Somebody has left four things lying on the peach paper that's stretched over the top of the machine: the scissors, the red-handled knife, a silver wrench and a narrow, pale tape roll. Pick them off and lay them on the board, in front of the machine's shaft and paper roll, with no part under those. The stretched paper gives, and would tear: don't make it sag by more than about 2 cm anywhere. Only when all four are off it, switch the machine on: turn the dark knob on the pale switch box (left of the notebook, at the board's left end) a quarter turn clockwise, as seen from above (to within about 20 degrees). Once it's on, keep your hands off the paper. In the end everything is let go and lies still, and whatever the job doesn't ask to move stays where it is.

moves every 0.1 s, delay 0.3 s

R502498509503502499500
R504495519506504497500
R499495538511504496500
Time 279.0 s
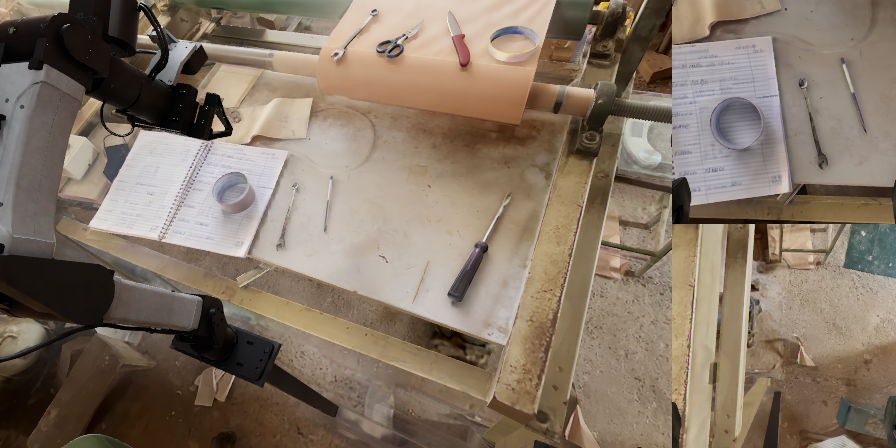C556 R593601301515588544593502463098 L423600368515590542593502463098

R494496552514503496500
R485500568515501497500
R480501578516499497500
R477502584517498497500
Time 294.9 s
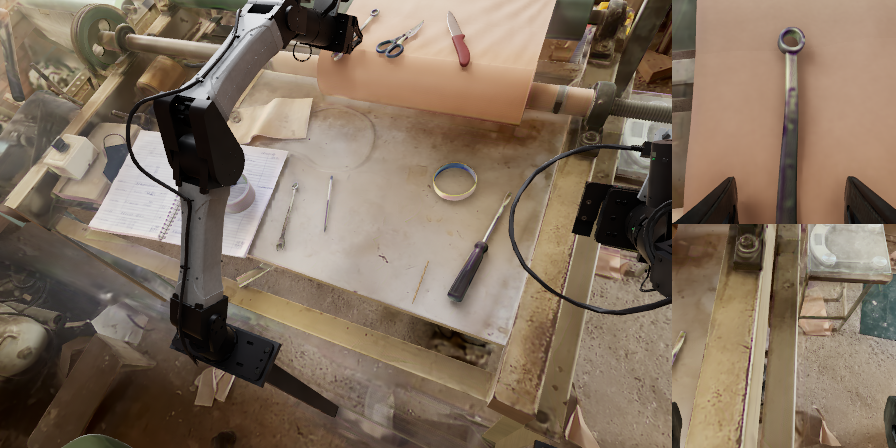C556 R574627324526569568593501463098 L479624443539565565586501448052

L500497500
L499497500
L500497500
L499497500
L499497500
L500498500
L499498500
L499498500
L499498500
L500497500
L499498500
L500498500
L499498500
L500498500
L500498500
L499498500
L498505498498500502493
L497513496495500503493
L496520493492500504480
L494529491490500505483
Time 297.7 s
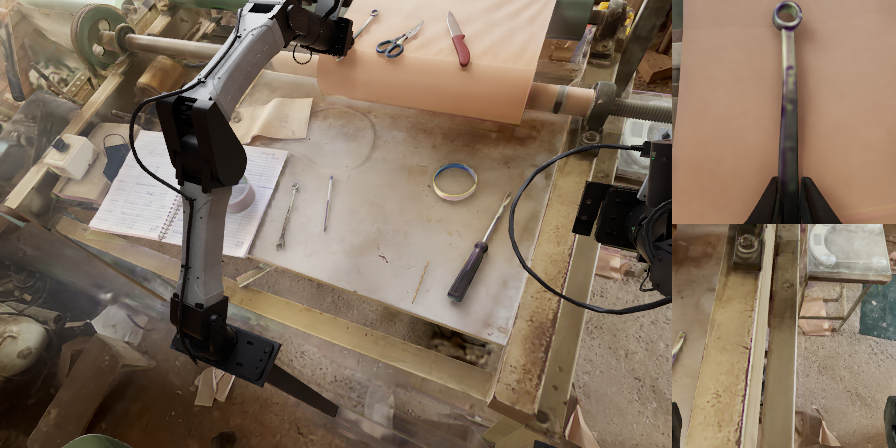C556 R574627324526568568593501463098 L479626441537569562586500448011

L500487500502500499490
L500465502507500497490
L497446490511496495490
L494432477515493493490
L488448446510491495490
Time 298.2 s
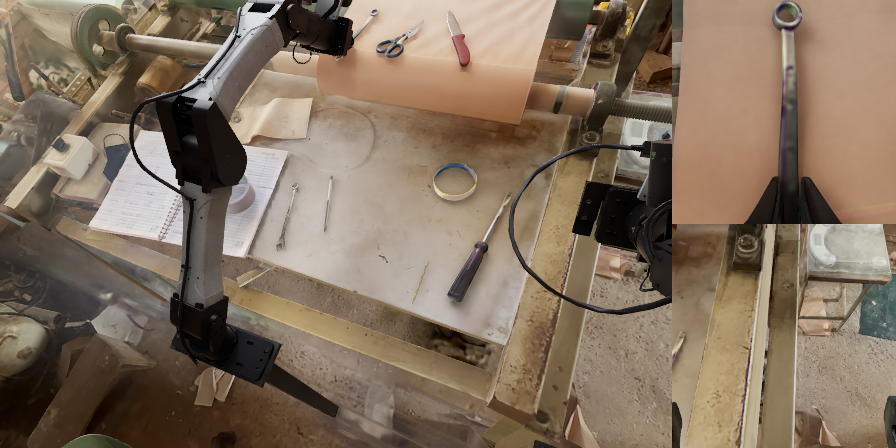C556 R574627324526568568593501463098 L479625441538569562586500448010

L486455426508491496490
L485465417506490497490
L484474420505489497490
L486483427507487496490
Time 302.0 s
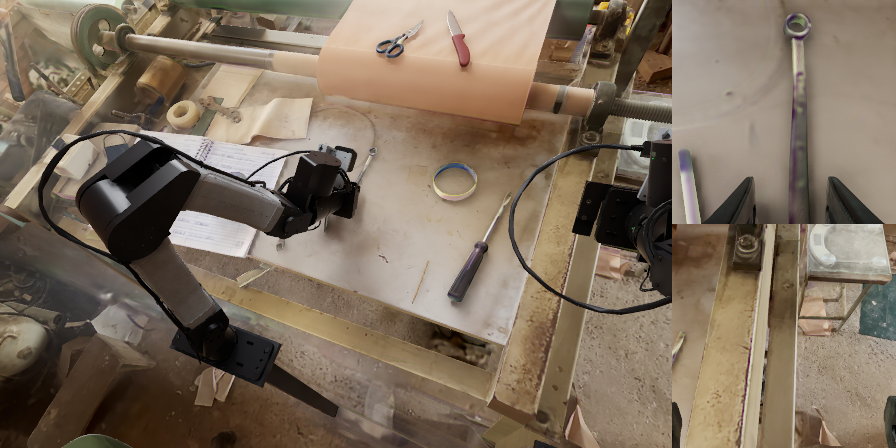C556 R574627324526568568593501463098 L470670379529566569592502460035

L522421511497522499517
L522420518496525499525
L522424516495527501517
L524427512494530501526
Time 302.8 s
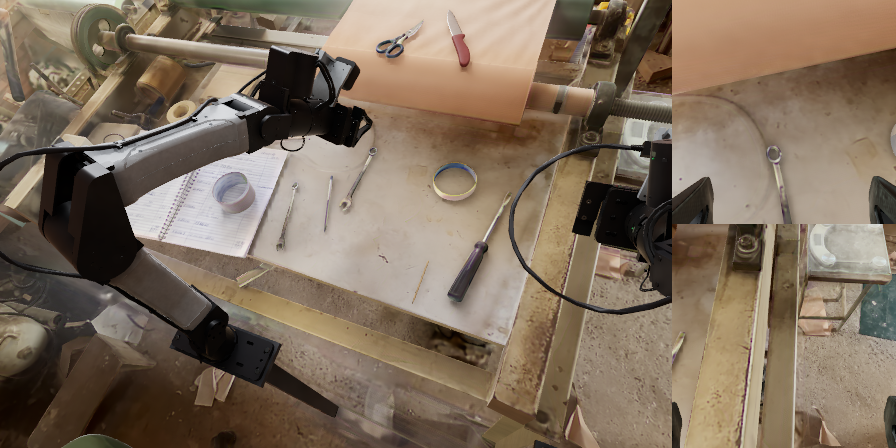C556 R574627324526568568593501463098 L480627393548565559577500437080

L528502551494507503500
L525513540495506502500
L523512535497505500500
L518508526500504499500
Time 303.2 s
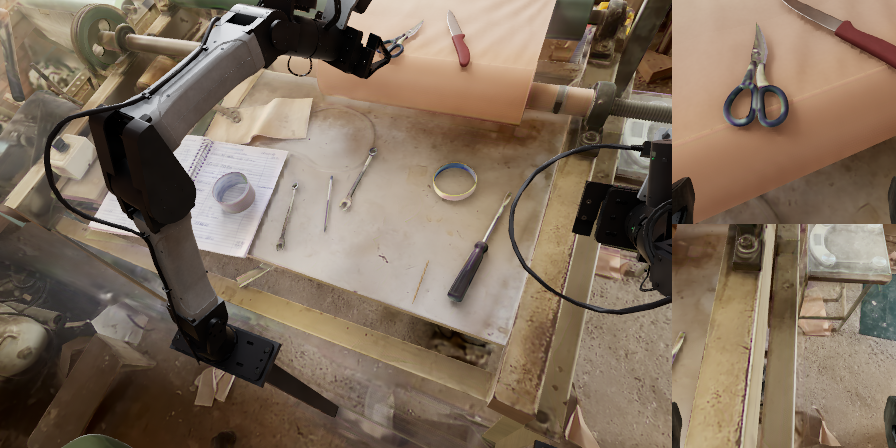C556 R574627324526568568593501463098 L491611414556563554569501428094

L515503522503504497500
L511511513502504498500
L508518508500504499500
L507518505500504499500
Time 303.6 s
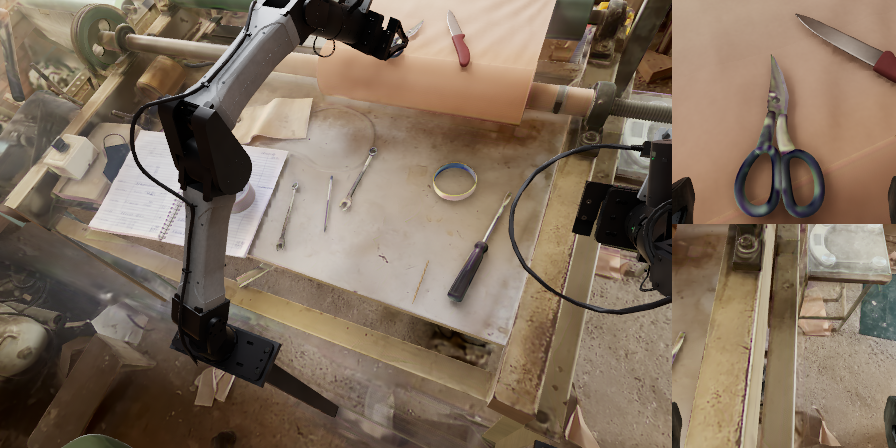C556 R574627324526568568593501463098 L499616428556563553569500427094

L505519502498504500500
L504514501499504500500
L504507500500503499500
L503502500500503499500
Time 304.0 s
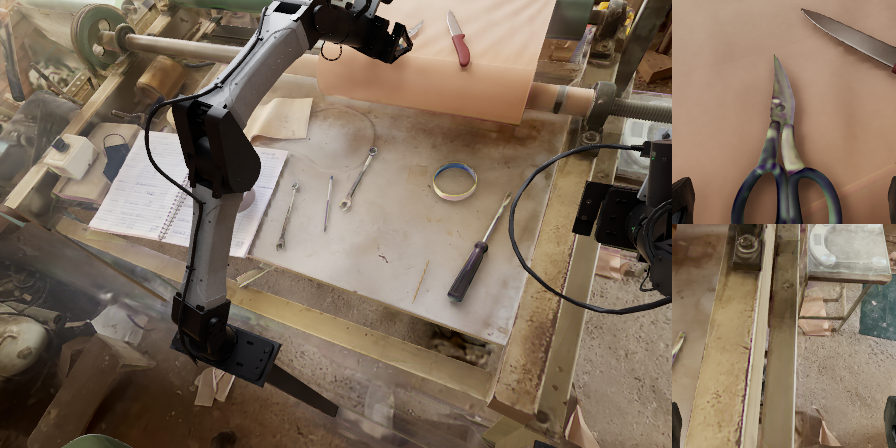C556 R574627324526568568593501463098 L500622431556564553568500427094

L503499499500503499500
L503496499501503499500
L503496499501503498500
L502496499501503499500
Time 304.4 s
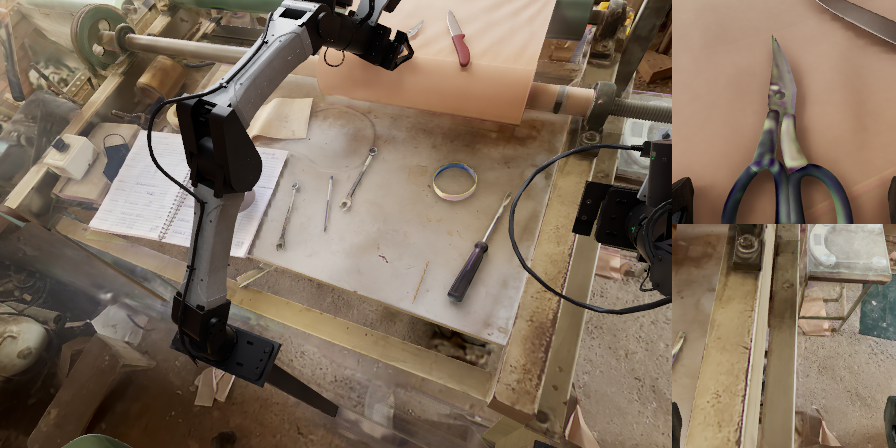C556 R574627324526568568593501463098 L500625431556565552568500427094

L502496500
L501497500
hold
hold
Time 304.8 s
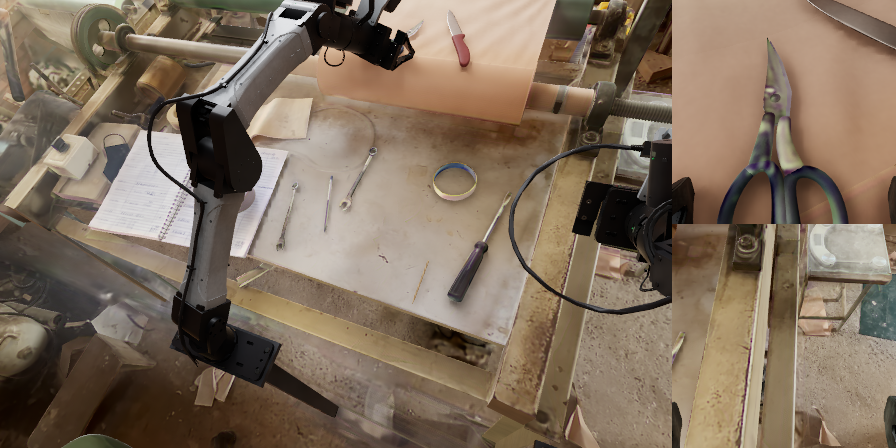C556 R574627324526568568593501463098 L501625431557564551567500426094

L499502499
L499502499
L499502500
L499502499
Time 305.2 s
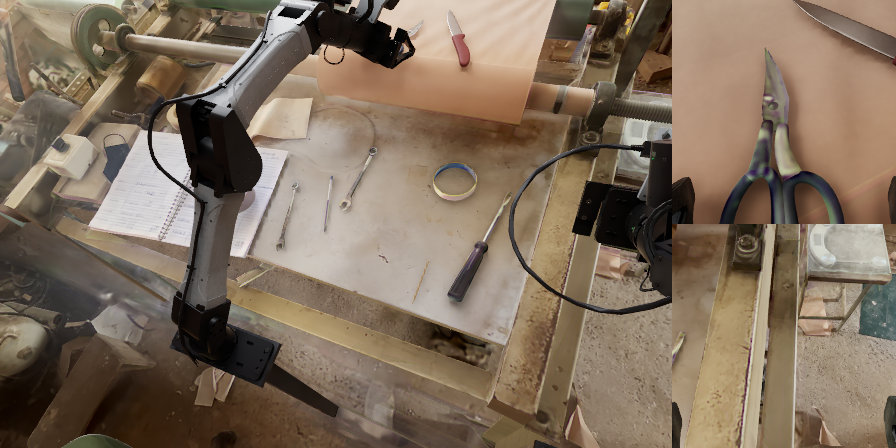C556 R574627324526568568593501463098 L501624431558563551566500425094

L499502499
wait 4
L497509498497500501487
L495517496494500503487
L493524492492500505479
L492528490490500506485
L494527489490500505484
L496527488490500505491
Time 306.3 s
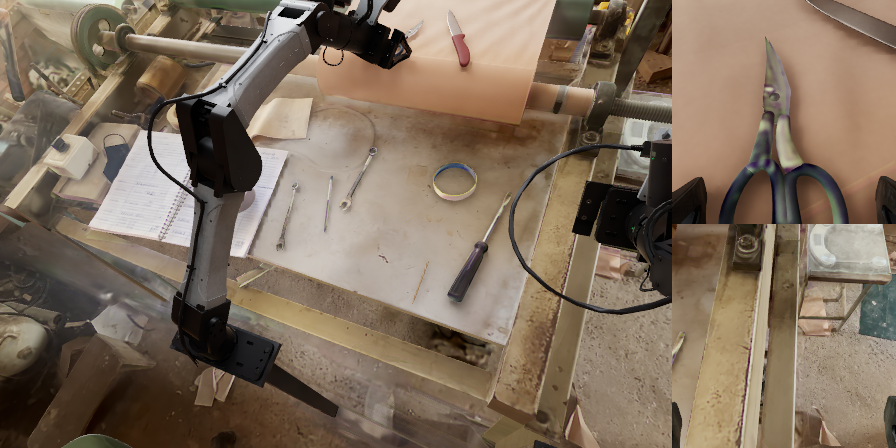C556 R574627324526568568593501463098 L500625431557565550566500425079

L497528487489500505488
L498528487489501505492
L499526489491501504487
L501524491492501503488
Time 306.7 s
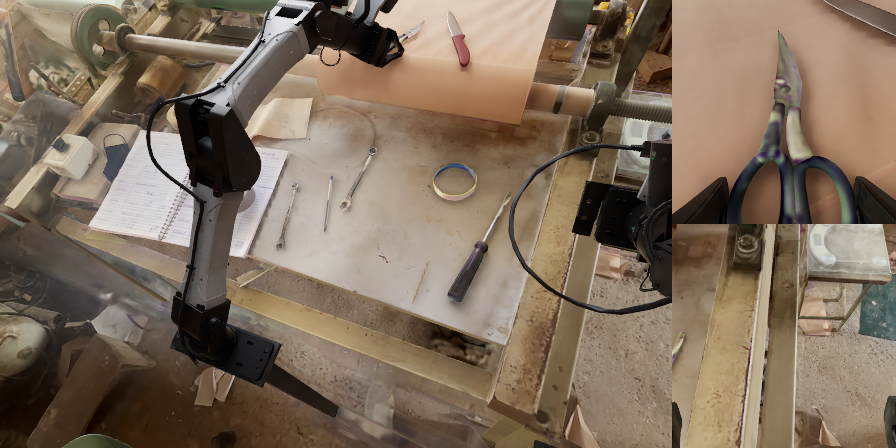C556 R574627324526568568593501463098 L499626432556566550566500425059

L501518490493501503460
L500512489493500502460
L502487493499500499460
L504462496505499495490
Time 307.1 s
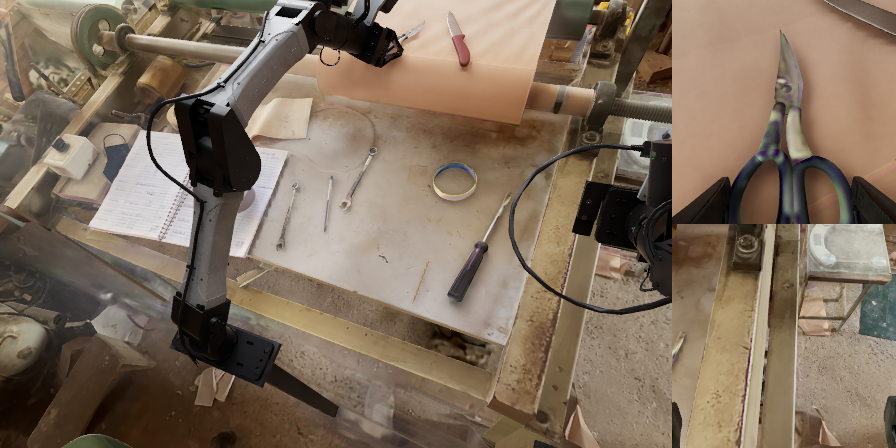C556 R574627324526568568593501463098 L499626432556566550566500425058

L495445486508487493490
L486431476511476491490
L475441446508468493490
L475444425508465494490
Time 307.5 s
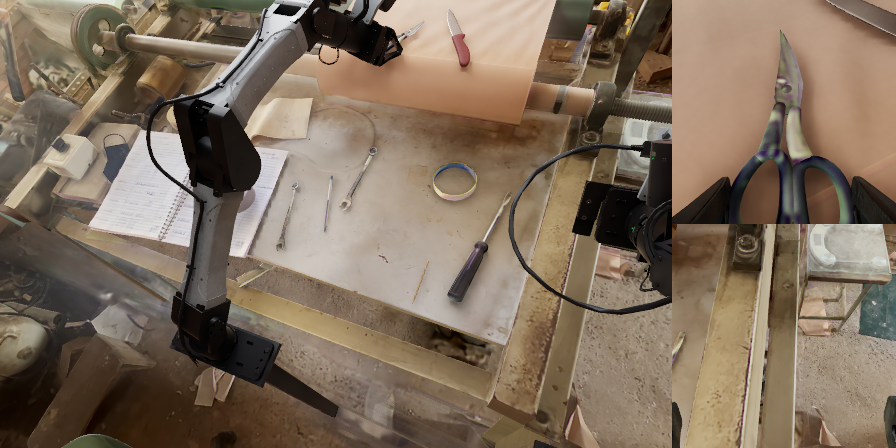C556 R574627324526568568593501463098 L498624431556566550567500426058

L474454417509462493490
L472464423510458491490
L487484437511468488490
L503499447512480485490
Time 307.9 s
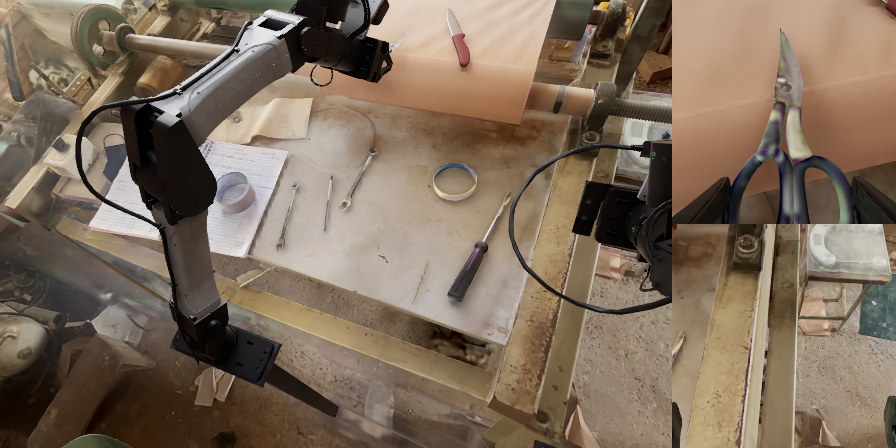C556 R574627324526568568593501463098 L492619410539569561583502444058

L507525468511489486490
L505541486510492487490
L500551501509493489490
L500552507509493490490
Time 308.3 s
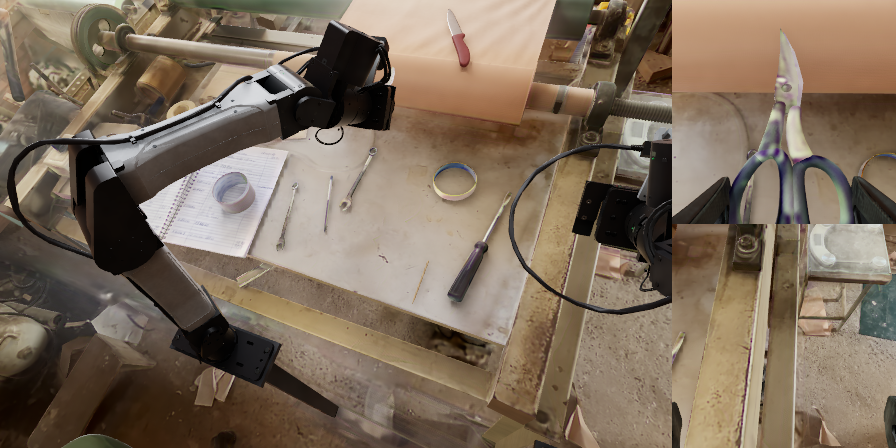C556 R574627324526568568593501463098 L491623384528566570592502462058

L505548508509495491490
L505549507507496493490
L504537506506496495490
L503526506506496495490
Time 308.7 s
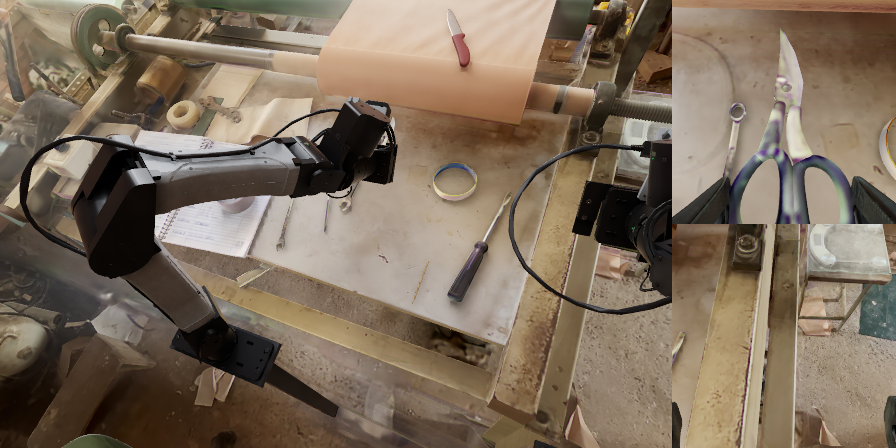C556 R574627324526568568593501463098 L489648379525566571594502465058

L505512507507497494490
L504505507507497494490
L503502506506497496490
L502502504504497497490
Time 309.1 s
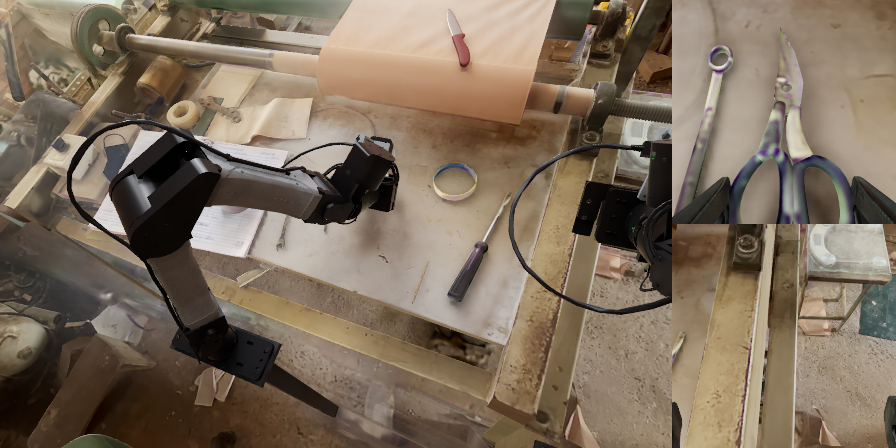C556 R574627324526568568593501463098 L487666378524567570594503466058

L501499504504497498490
L500497503504497498490
L499496502504497498520
L499495502503497499520
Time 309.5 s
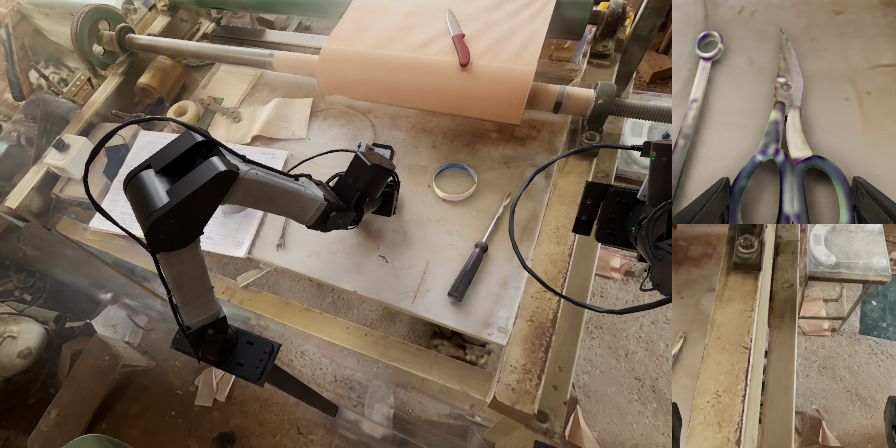C556 R574627324526568568593501463098 L488670378525566571594502466058

L499495502503497499518
L499496502503497499500
L499496502503497499500
L499497501
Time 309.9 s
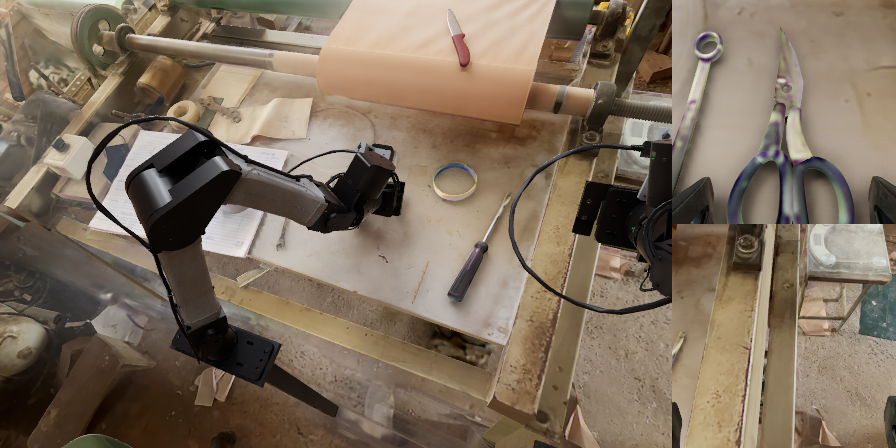C556 R574627324526568568593501463098 L488670379525565572594502466076

hold
hold
hold
hold
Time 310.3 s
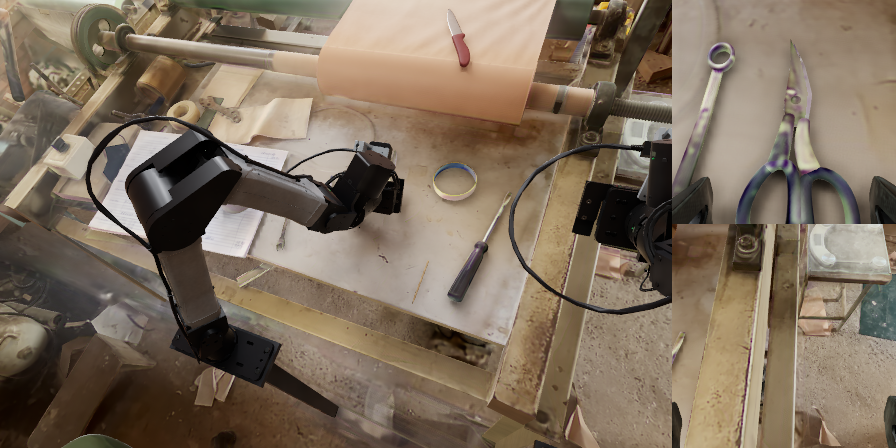C556 R574627324526568568593501463098 L487669380523563574595502469076

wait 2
L495499497497501503500
L490498493495501507500
L493477495496501507500
L498452498498502505500
L515427506503503501500
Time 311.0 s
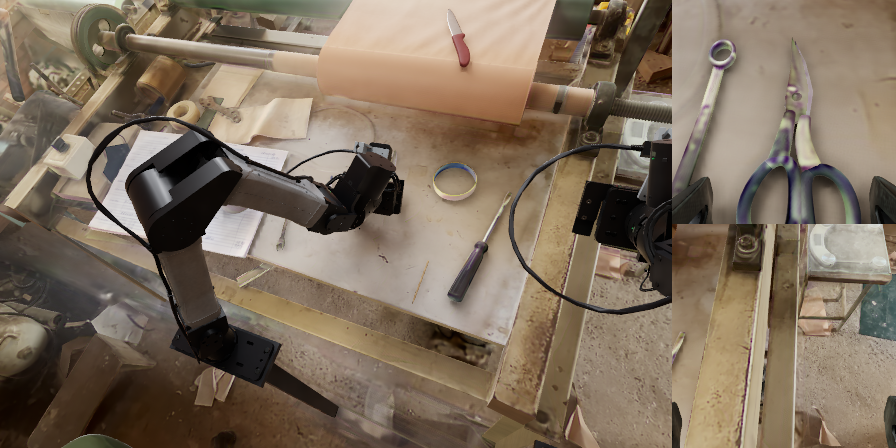C556 R574627324526568568593501463098 L487670379522564574595503469076

L529412511507505498500
L537412512509506498496
L537418511508507500500
L538419512509508500494
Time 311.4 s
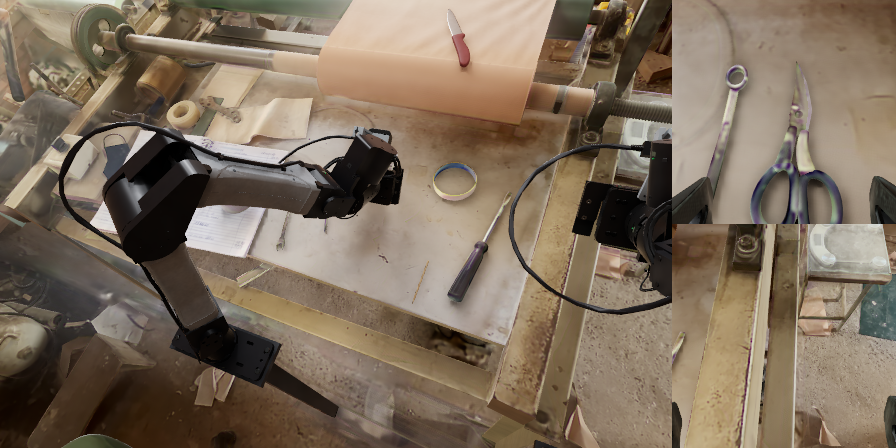C556 R574627324526568568593501463098 L489657380521564573595504469076

L542418514510509500500
L545438525507508501500
L548459535504506503500
L543489546500504506500
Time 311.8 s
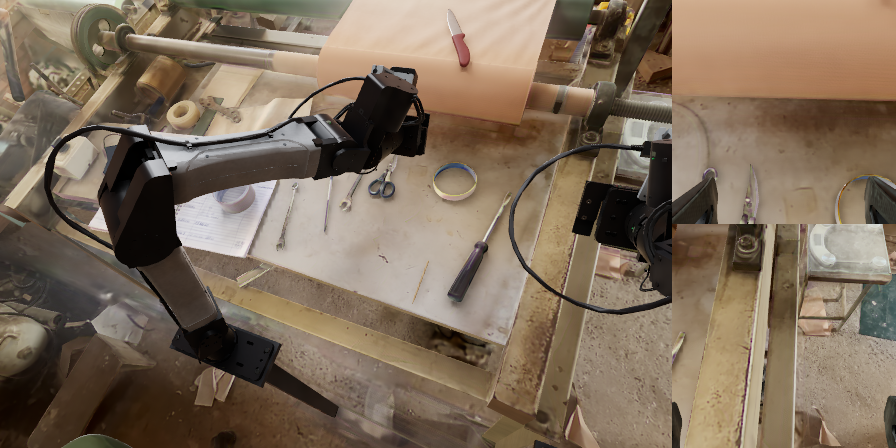C556 R574627324526568568593501463098 L504628385532553579593500463071

L537508552498503507500
L526516552498502505500
L522514547499501503500
L518511533500502500500
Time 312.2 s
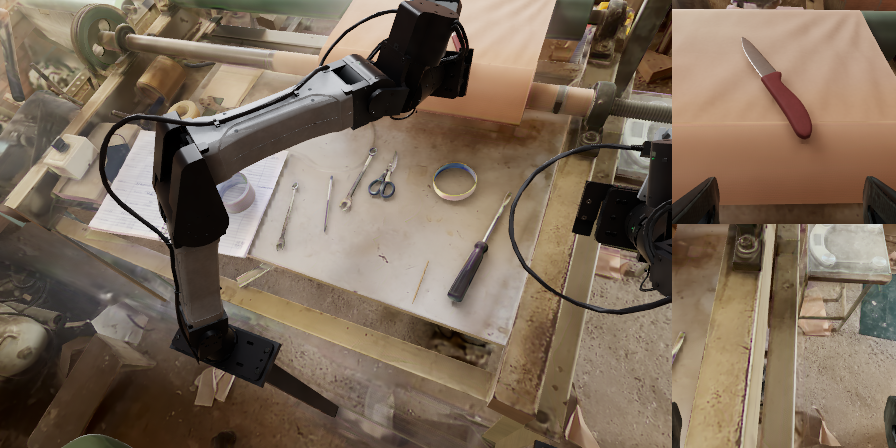C556 R574627324526568568593501463098 L522611397537545581591499459070

L518507524501503498500
L513515514500503500500
L511520512500503501500
L506523509499503502500
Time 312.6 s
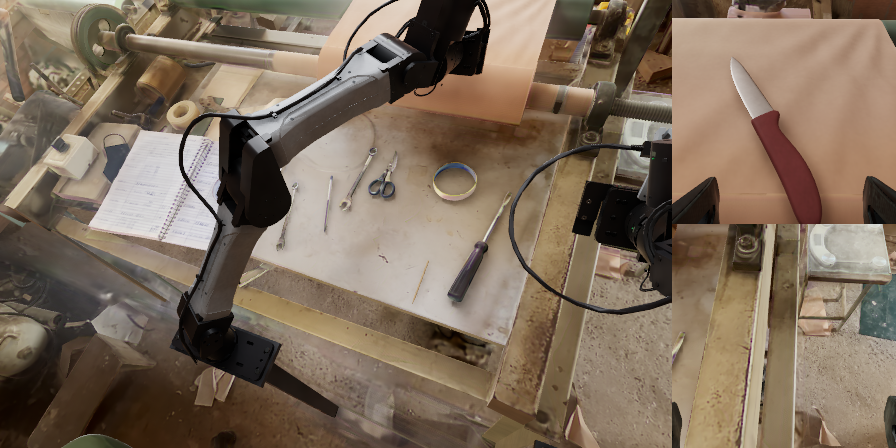C556 R574627324526568568593501463098 L530617412535545582592500461070

L505519508499503501500
L503511507
L502507507
L502506506
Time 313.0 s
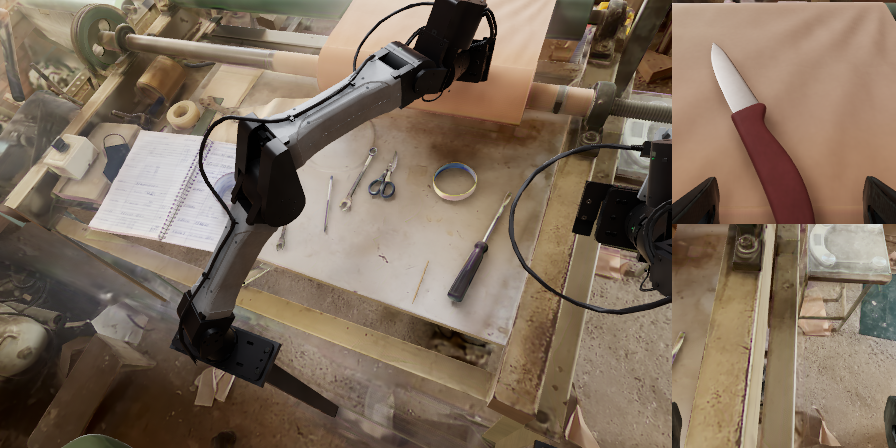C556 R574627324526568568593501463098 L533623414535546581592501460070

L501507505
L501507505
L501506505
L501506505
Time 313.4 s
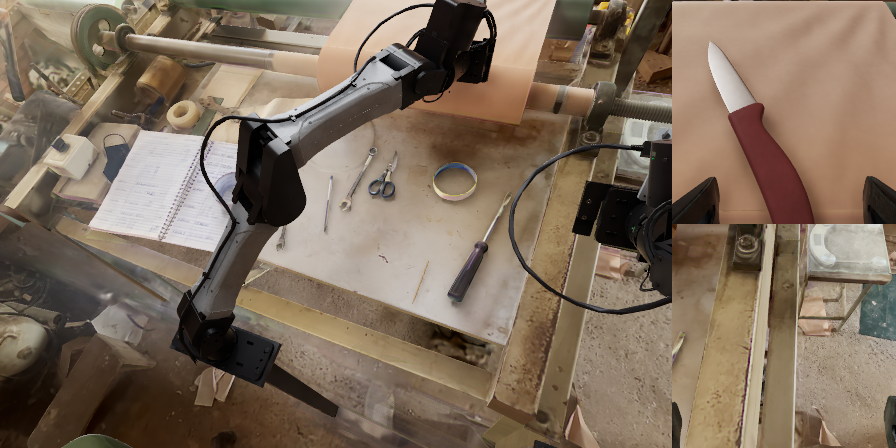C556 R574627324526568568593501463098 L533624414536546581592500460070

L501505503
hold
L501495499
L501494499
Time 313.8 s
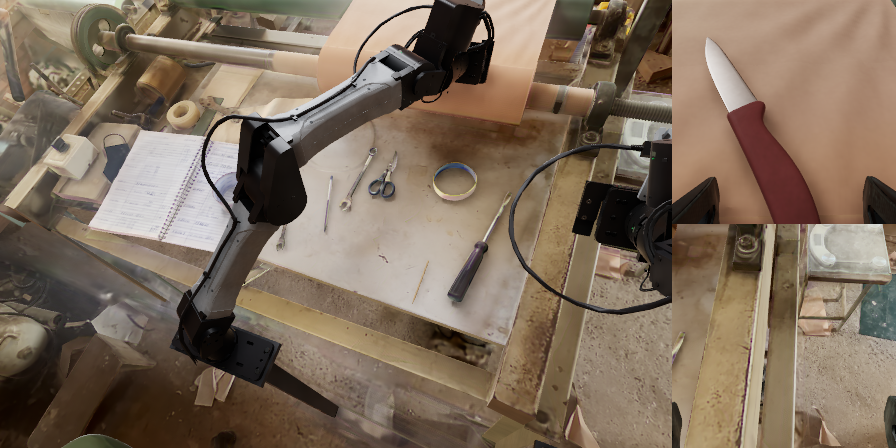C556 R574627324526568568593501463098 L533626416536547581591501459070

L500494499
L500494499
L500494499
L500495499
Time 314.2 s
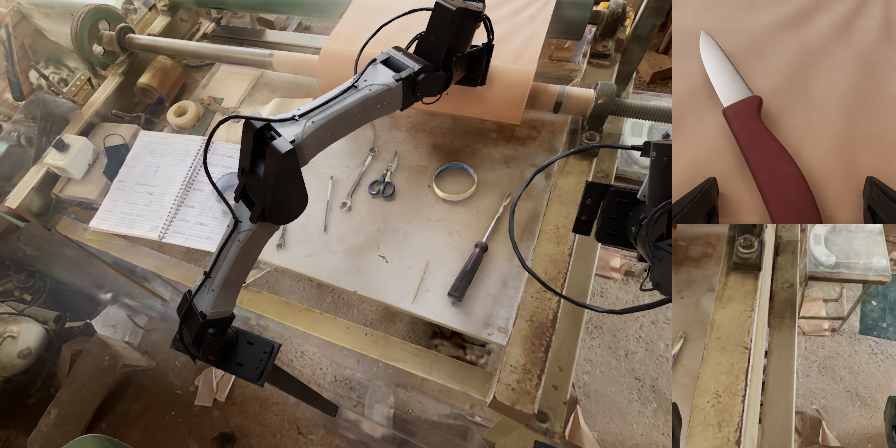C556 R574627324526568568593501463098 L533627416537547580591501458070

L500495499
L500495499
L500495499
L500495499
L500495499
L499495500
L499495500
L499495500
L500495500
L499496500
L498503499499499502480
L496513498497499504480
L493520497495499506471
L491527497494499508481
L492527497494500508483
L492527496494500508492
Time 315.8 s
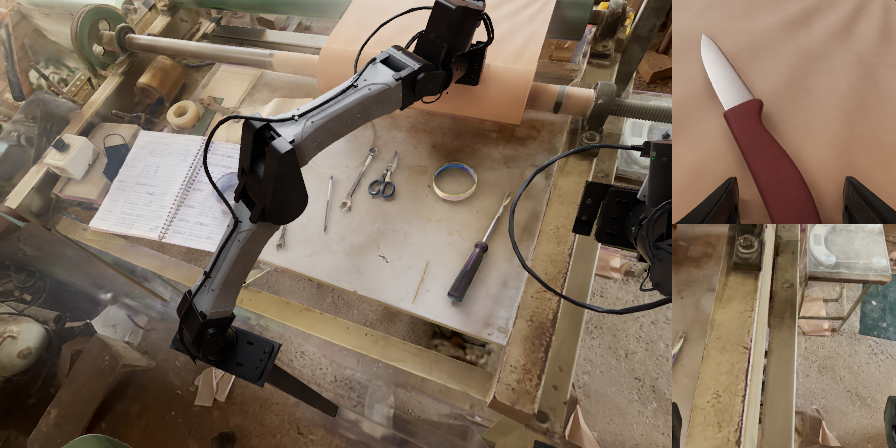C556 R574627324526568568593501463098 L533626416537547580591501458046

L492527496494500508490
L492527496494500508493
L494525497495500507489
L495524498495500506490
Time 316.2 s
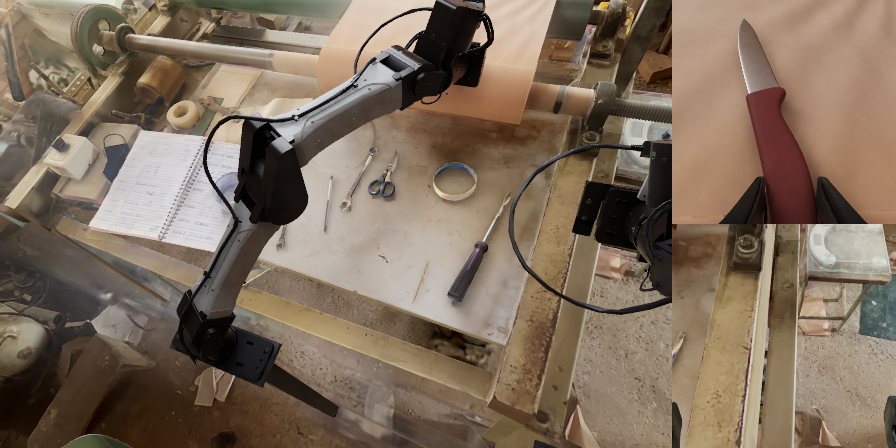C556 R574627324526568568593501463098 L533627415536548580591502458025

L494517497496500505477
L493511497497499505477
L495487497500499500477
L496462497504499496490
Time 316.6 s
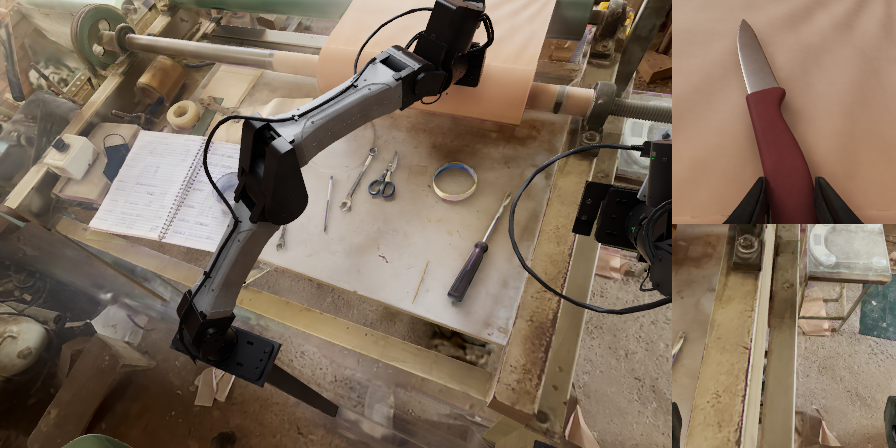C556 R574627324526568568593501463098 L533627415536548580591502458023

L488444482507500492490
L481426467509501488490
L465438446507502491490
L461452433506503492490
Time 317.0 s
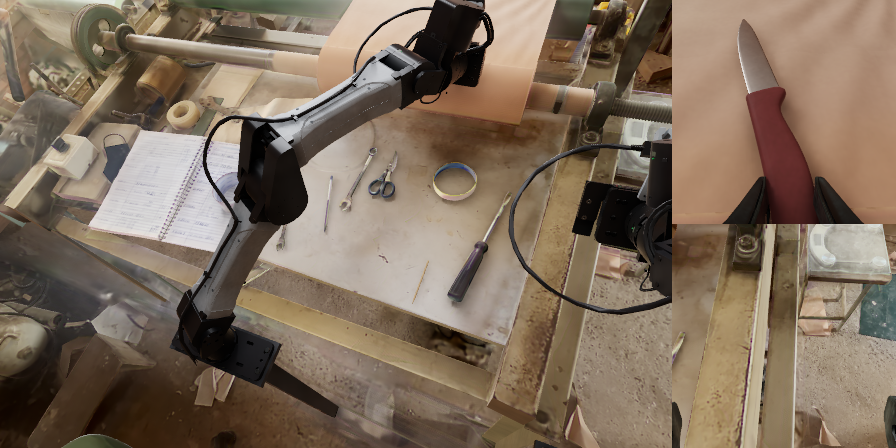C556 R574627324526568568593501463098 L532626415536549580591502458023

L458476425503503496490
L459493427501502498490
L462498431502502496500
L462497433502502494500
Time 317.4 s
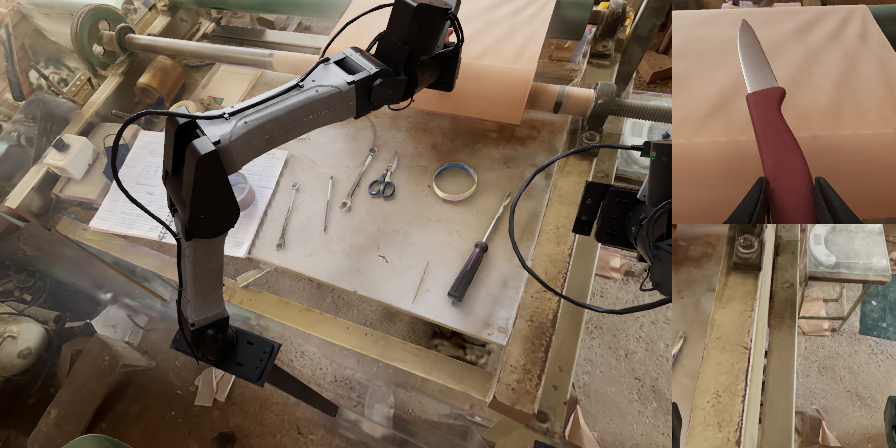C556 R574627324526568568593501463098 L519612397539546580589501455011

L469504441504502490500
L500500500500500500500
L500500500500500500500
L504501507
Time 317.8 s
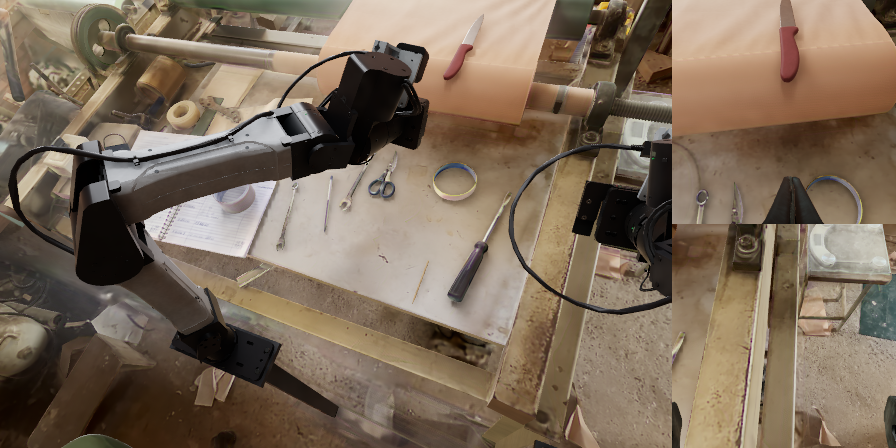C556 R574627324526568568593501463098 L505613371544547577586502449000

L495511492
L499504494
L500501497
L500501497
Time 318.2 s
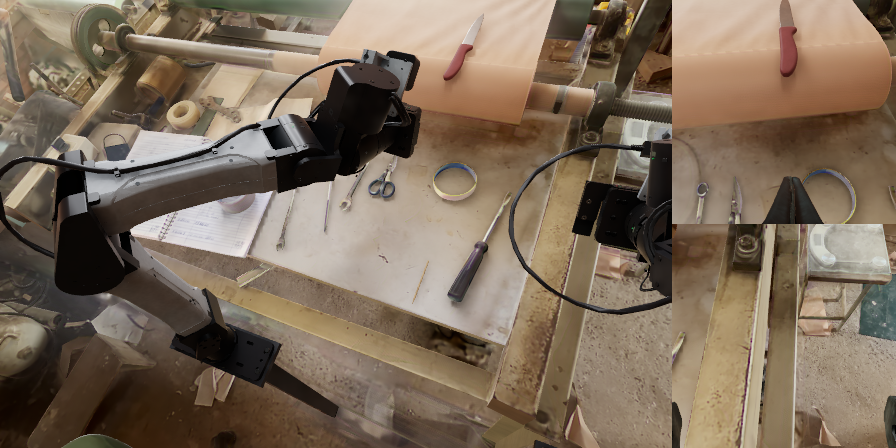C556 R574627324526568568593501463098 L503613370544545577586501450000

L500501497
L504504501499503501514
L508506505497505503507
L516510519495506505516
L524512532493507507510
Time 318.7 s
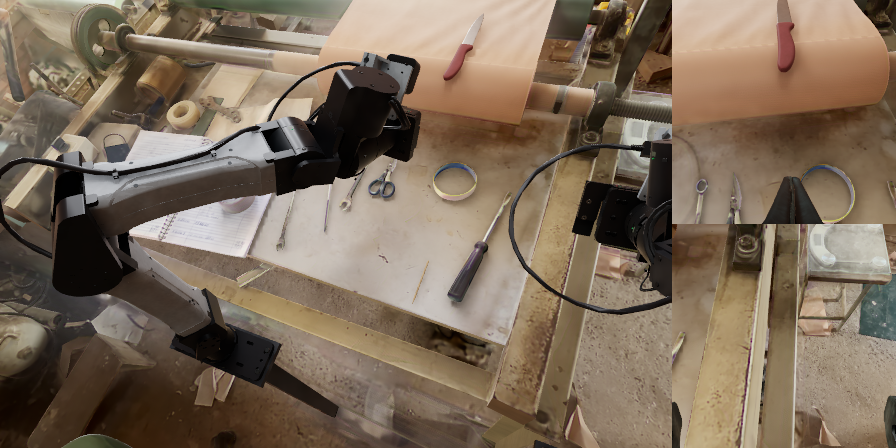C556 R574627324526568568593501463098 L503613369545546577586501449001

L531514552492506508529
L534518560491505509522
L533516559492505508527
L530516554492505507516
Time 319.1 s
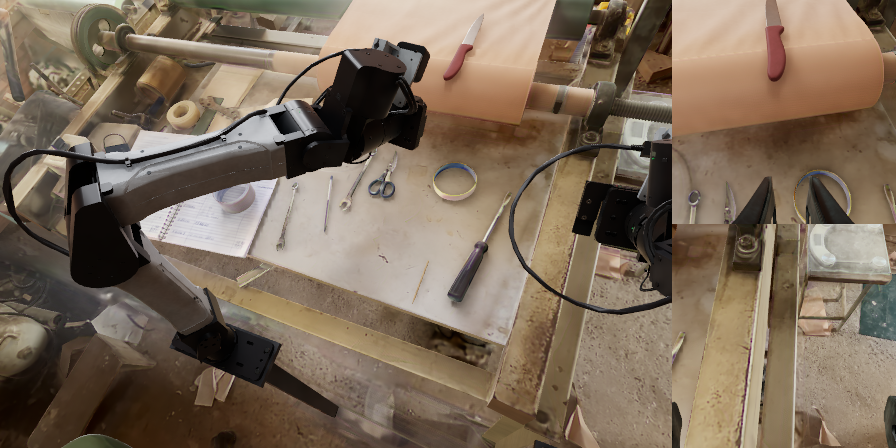C556 R574627324526568568593501463098 L507612372547548574584501446018

L525513543494504505518
L522511537495503504510
L516511527496503503508
L513510521498502502500
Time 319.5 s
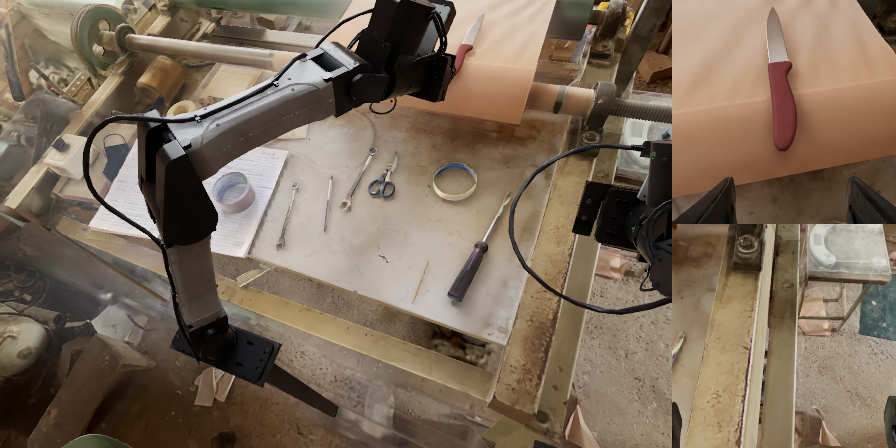C556 R574627324526568568593501463098 L519613395546555570583501444057

L506514513498501502500
L504515508498501502500
L503516507498501502500
L503515507498501502500
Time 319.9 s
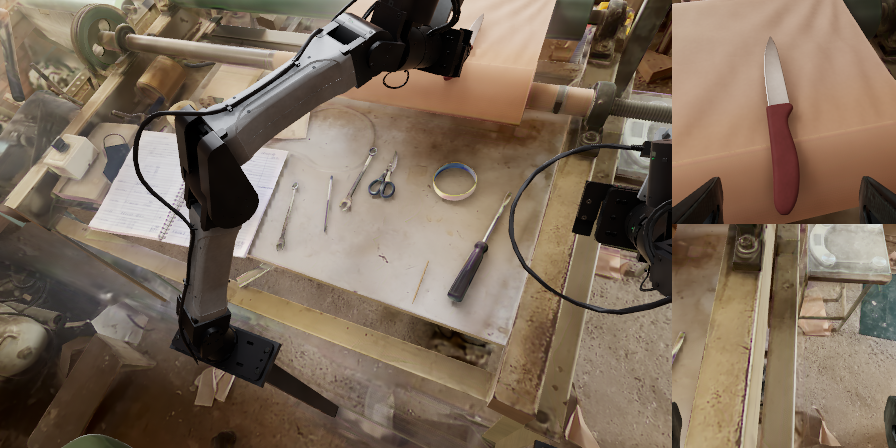C556 R574627324526568568593501463098 L524611403548555568582500443066

L502515507498501502500
L502515507
L502513506
L501508504
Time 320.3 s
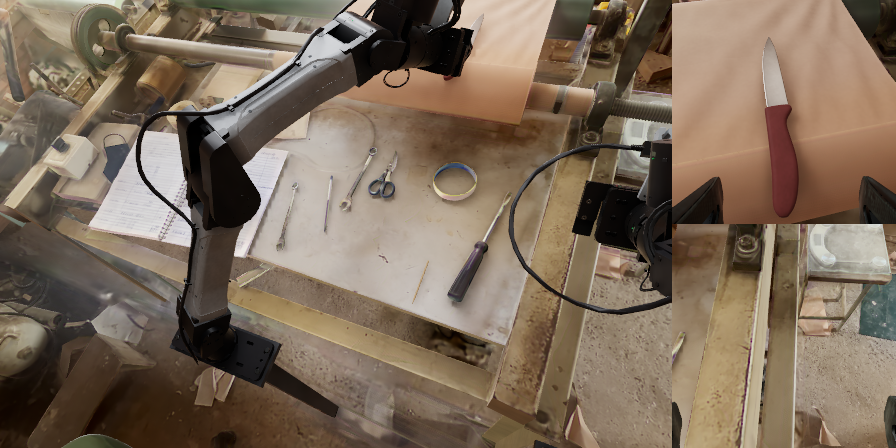C556 R574627324526568568593501463098 L524611403548556568582500442066

L501502501
L501497500
L500496500
L500496500
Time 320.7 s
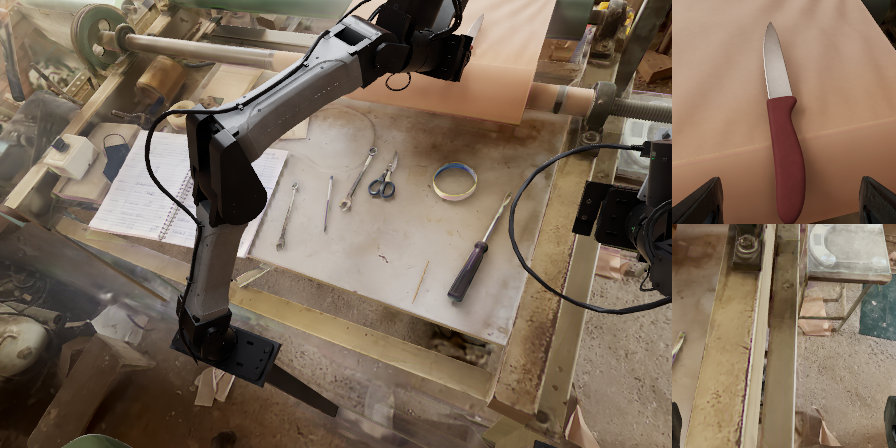C556 R574627324526568568593501463098 L524615405547558567581501442066

L500497500
L500497500
L500497500
L500497500
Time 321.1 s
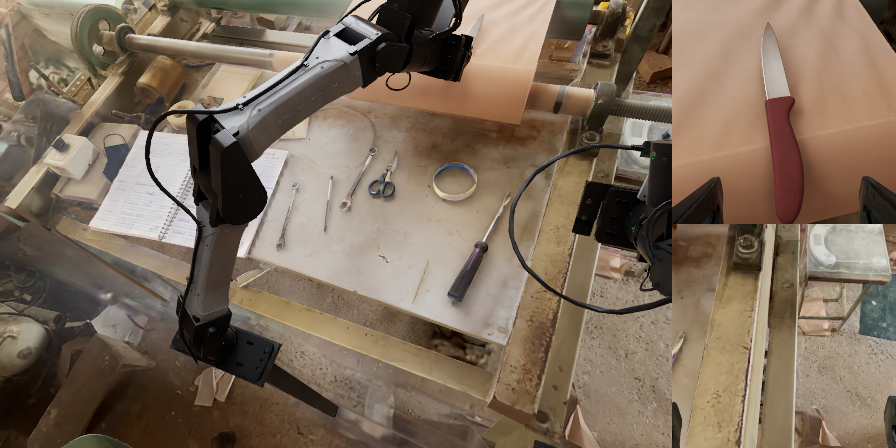C556 R574627324526568568593501463098 L525615405547558566581501442066

L500498500
L500498500
L500498500
L500498500
hold
L500498500
L500498500
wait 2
L503502505
L506505510
L510510519501500499500
L513521526501500500500
L513533524
L511537518
L508534509498501503500
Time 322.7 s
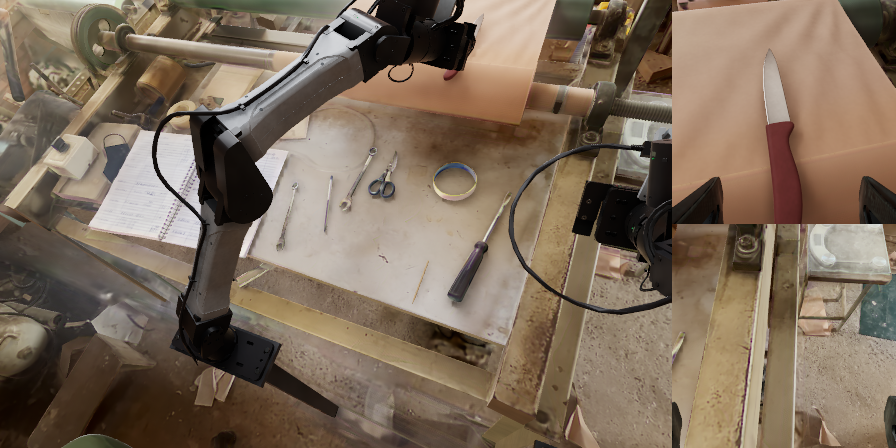C556 R574627324526568568593501463098 L527612408549554569582500442066

L507527504498501502500
L505520502
L504519502
L503521501498500502500
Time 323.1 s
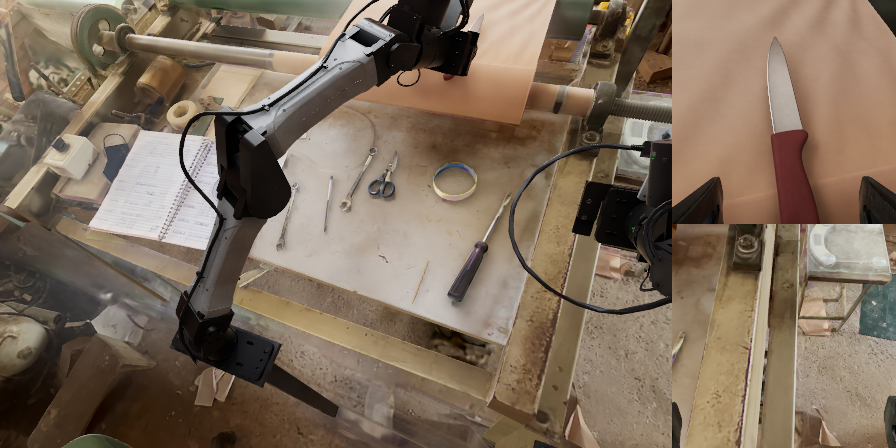C556 R574627324526568568593501463098 L529620413548555569582501443066

L502522501497500503500
L502522501497500503500
L502522500497501503500
L502520500497501502500
